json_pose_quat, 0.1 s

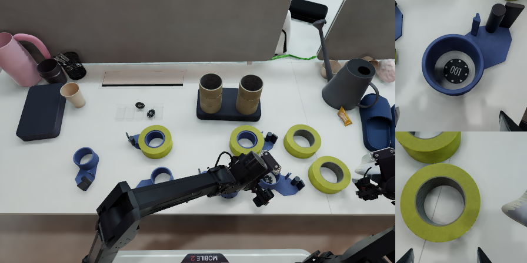R 244 -477 141, 56 16 -81, 26 -97 -2, 51. L 267 -177 88, 30 -54 -79, -87 -49 0, 87. Camera -8 -1 849, 51 2 -86, 0 -100 -2
{"right": {"position": [0.244, -0.477, 0.141], "rotation": [0.047, -0.945, -0.120, -0.301], "gripper": 0.051}, "left": {"position": [0.267, -0.177, 0.088], "rotation": [0.163, 0.815, -0.480, 0.281], "gripper": 0.087}}

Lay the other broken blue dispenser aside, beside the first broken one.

{"right": {"gripper": 0.052}, "left": {"position": [0.281, -0.200, 0.053], "rotation": [0.168, 0.811, -0.480, 0.288], "gripper": 0.088}}
